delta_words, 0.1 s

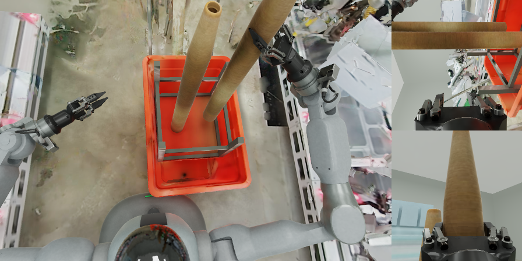R 222 433 417, -81 -42 40, 45 -2 89, 67. L -191 787 352, 80 0 60, 0 100 0, 43. Camera 1533, 16 94 29, 99 -17 0

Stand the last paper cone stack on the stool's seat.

R right 2 down 20 near 1 tipleft 1 close 41 L right 0 tipaway 0 open 1
